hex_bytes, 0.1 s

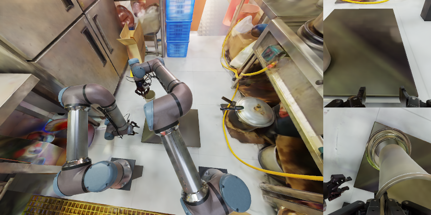R -199 771 544, 10 92 -38, 97 0 25, 7. L -307 1054 328, 69 72 -6, -9 0 -100, 59. Camera 1204, -5 87 49, 100 6 0

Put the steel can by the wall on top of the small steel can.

8527FF8CE800800800FF580080080080080080055D
